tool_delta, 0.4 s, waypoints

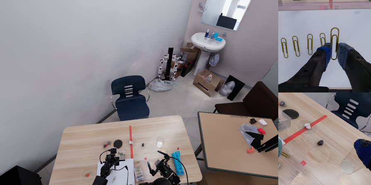R 68 1056 328, -58 24 78, 72 -29 63, 94. L -222 1211 333, 1 99 14, 100 -2 8, 8. Camera 1281, -2 74 67, 100 3 0

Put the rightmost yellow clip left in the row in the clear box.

L550483497502501499495
